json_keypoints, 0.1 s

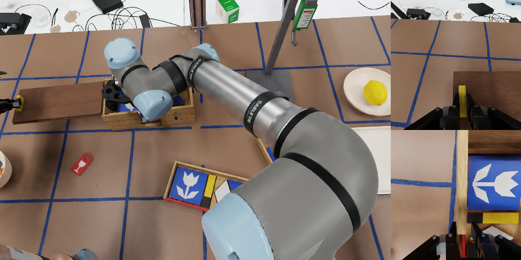R 574 169 52, 0 1 -100, 100 8 0, 26. L 600 584 135, 64 5 -77, 8 -100 0, 13. Camera 177 -12 798, 42 4 -91, -2 -100 -5
{"right": {"points": [574.1, 168.8, 172.1, 550.7, 167.6, 52.1, 597.1, 171.3, 52.1]}, "left": {"points": [523.8, 577.8, 227.4, 601.5, 567.7, 135.0, 598.7, 600.2, 134.9]}}

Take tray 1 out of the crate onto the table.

{"right": {"points": [574.3, 168.9, 165.9, 551.1, 167.8, 45.9, 596.9, 171.3, 45.8]}, "left": {"points": [523.8, 577.8, 227.4, 600.9, 573.9, 135.0, 599.2, 593.8, 135.0]}}
